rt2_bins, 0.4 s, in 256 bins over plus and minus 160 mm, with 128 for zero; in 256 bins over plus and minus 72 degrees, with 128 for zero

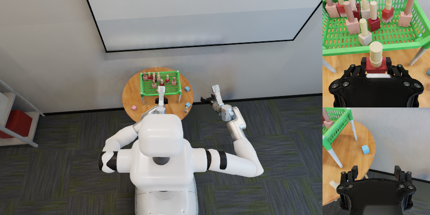R 510 -325 186, 79 23 -56, 28 -96 0, 71. L 507 -2 185, 81 -4 -58, -5 -100 0, 32. Camera -194 -13 1340, 48 1 -88, -1 -100 -2

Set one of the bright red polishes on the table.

0 128 128 128 128 128 128 0 121 134 87 128 128 134 255
